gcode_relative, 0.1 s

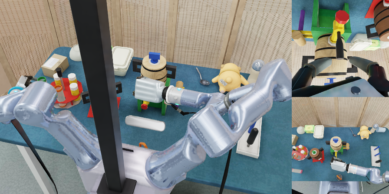R 334 20 250, 74 19 -65, -22 98 4, 29, tips 3 73 131, 5 126 139, -7 87 84, -25 86 81, -44 91 80. L 379 525 134, 68 -59 -44, 62 78 -8, 37, tips 0 65 136, 1 125 145, 11 83 87, 29 84 82, 48 90 80. Camera -438 -171 1050, 67 17 -72, 24 -97 0

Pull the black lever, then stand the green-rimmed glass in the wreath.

T1 G91 G1 X0.0 Y0.0 Z0.0 A0.0 B0.0 C0.0 S36.2
T2 G91 G1 X1.8 Y-0.2 Z-1.3 A-0.4 B0.2 C0.0 S20.5
